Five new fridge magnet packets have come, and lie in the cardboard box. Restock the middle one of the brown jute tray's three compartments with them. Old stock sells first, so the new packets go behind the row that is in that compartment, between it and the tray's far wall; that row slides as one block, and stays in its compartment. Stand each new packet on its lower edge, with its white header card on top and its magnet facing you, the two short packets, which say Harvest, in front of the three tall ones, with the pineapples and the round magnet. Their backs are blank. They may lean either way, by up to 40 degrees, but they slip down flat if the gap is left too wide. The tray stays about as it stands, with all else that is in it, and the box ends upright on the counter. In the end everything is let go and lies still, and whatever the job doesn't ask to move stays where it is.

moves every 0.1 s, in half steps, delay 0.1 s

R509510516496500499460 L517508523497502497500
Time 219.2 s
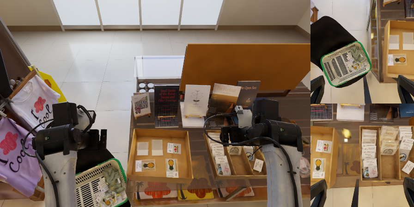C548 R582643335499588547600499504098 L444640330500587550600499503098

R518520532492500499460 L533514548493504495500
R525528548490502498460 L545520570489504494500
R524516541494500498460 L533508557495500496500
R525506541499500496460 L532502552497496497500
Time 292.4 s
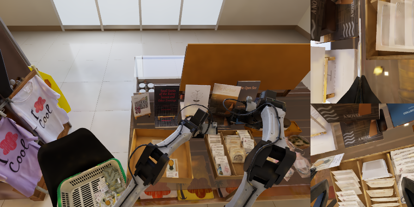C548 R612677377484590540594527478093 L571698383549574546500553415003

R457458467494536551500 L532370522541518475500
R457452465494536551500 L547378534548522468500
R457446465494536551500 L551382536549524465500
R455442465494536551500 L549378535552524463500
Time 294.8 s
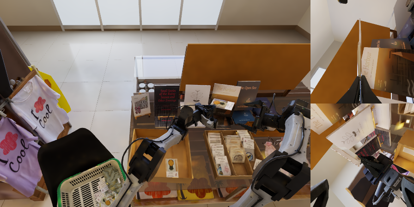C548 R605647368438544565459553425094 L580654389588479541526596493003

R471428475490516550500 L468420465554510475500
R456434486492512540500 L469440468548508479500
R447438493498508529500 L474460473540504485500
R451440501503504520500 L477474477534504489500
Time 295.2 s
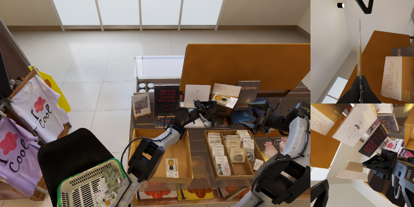C548 R603643367437538567446540426094 L577646385588465533534594507003

R459448502506500513500 L480480484527502491500
R467458503507500509500 L484486490520500492500
R470468500505498508500 L485490495515498495500
R469468497506498506500 L486492497512498496500
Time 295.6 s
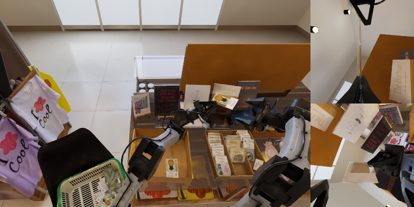C548 R600642370436536568442536427094 L576645383587461529537592512003

R467466498508496503500 L488492498512498496500
R465468498508496503500 L487492500511498498500
R465466498508496503500 L489496500510498497500
R470468493508498503500 L493498502505498498500
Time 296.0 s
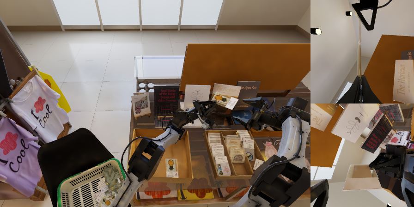C548 R598642371436535568442536427094 L575644383587459528538591516003

R476466489508498501500
R481466487508498501500
R481466487507498498500
R480468486506496500500
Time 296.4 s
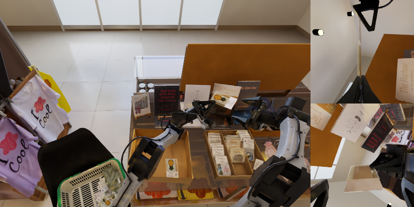C548 R598642372436535568442536427094 L575644383586458528539591518003

R480468486506496500500
R481472487506496500500
R484480490
R491490495
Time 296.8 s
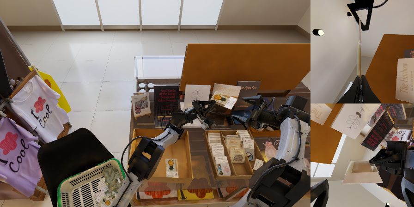C548 R596637371436533569443540428094 L575644383586458528539591518003

R496500499
R498504499
R500504500
R500504500
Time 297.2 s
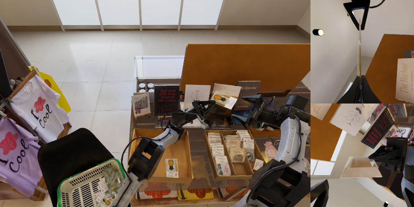C548 R595637370435532569443540428094 L575644383586458528539591518003

R502504501
R502504501
R501504503
R503504503
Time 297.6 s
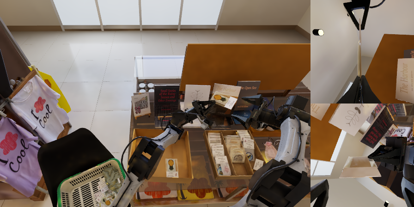C548 R595637370435532569443539428094 L575644383586458528539591518003

R503504503
R503502503
R503504503
R503504503
R503502503
R503502503
R503502503
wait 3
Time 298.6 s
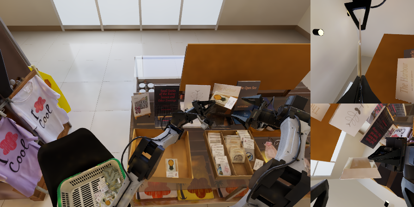C548 R595637370435532568443539427094 L575644383586458528538591517003

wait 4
R491502512497500501500
R483502524497498503500
R472504535
R469506540
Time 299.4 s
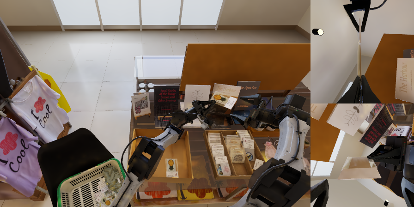C548 R591637373432532566444536425094 L575644383586458528538591517003

R484504532
R499508521501506498500
R509512512498508499494
R510514508496506499494
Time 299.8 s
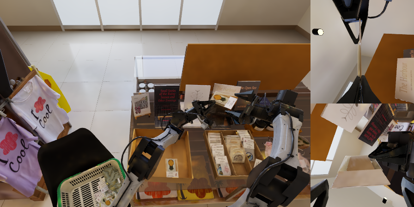C548 R589637376431531566445537425092 L575644383586458528538591517003

R509512505497506497489
R509510505499506497489
R507510505499506497489
R504506501499504497489
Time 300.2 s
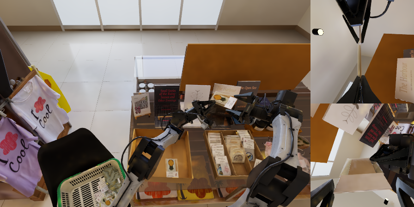C548 R590639376433532567443535426076 L575644383586458528538591517003

R503496499501502498489
R499490497503500499489
R499490497503500499489
R497490497503500499489
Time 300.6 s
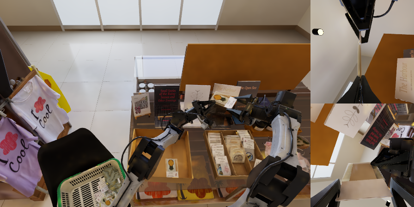C548 R590639377434533567443536426060 L575644383586458528538591517003

R496492494502498501489
R496492494502498501489
R496492494502498501494
R496492494502498501494
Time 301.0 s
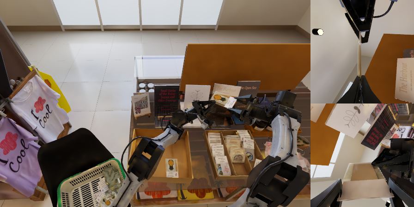C548 R590639377434533567443536426059 L575644383586458528538591517003

R496492494502498501494 L500500500502500501523
R496492494502498501504 L500500500502500501523
R496492494 L500500500502500501514
R497494497
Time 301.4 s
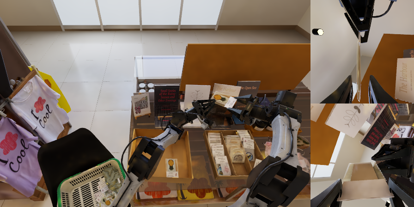C548 R590639377434533567443536426060 L575644383586458528538591517024

R497498497
hold
R518496485501500496500 L476514491499500502500
R536494473502500494500 L448528485
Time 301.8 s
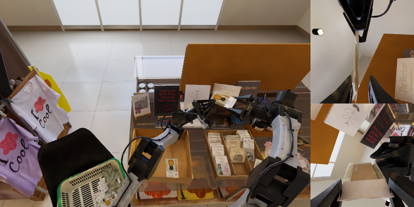C548 R590639376433533567443536426060 L575645383587459528538591517024

R535492474503500492500 L450522484
R531494490510496484500 L446500497487500500500
R517514506511492476500 L447476506478500496500
R513536516509490469500 L459458506469502493500
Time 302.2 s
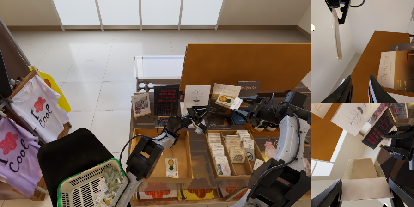C548 R594635372436534569448546428060 L568659384588467534533594504025

R518550521507490464500 L472440511464502489500
R522556527506490460500 L481438518457498489500
R523560530505490457500 L480452525452496491500
R521562529503488456500 L480464527450494492500
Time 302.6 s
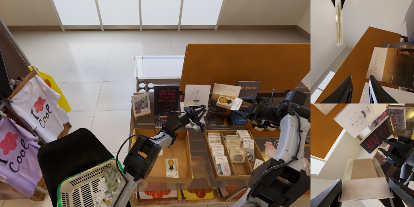C548 R595637373438540568459557429060 L567658387587473540535593487025

R522562527503488456500 L479472529447494493500
R524562528503488456500 L476474525447492493500
R525564526501488456500 L474474525447490493500
R525562526501486456500 L471470521448488492500
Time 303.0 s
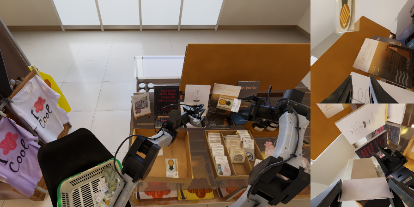C548 R596640374443548567475568431060 L567663392586486549535586463025

R525562526502484454500 L467470520448486490500
R525562524502484454500 L466472517450486490500
R526562522501484456500 L465474515450484490500
R526562522499482455500 L462476510450484490500
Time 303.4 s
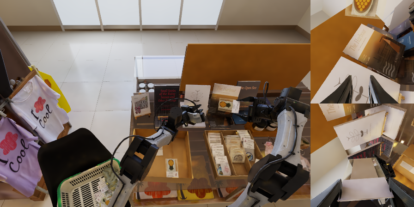C548 R598644375448555565495574433060 L564668395582500557539572443025

R528560523499482455500 L461474507450482490500
R528562523499480455500 L458472504452480491500
R527562520497480454500 L457474501452480491500
R527562518497480456500 L454474498455478490500
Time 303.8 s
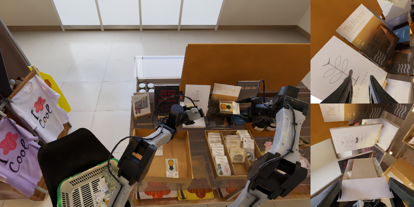C548 R600647376454564562518575437060 L560674396576518562546552428025

R527560518497478456500 L453476496455476490500
R527560518497478456500 L451476493457474491500
R527560518497478456500 L448476490457474491500
R528560517495476456500 L448476485457472491500
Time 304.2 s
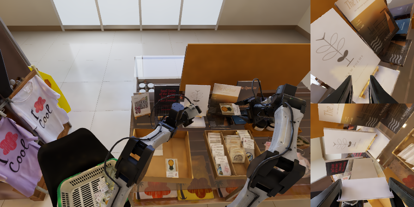C548 R602650377459569560536572441060 L556678396569532564554536424025

R530558517495476456500 L445476482457472491500
R530558517495474456500 L444476479458470491500
R529560515492474457500 L441476476460468492500
R529558513492474459500 L437474473462466495500
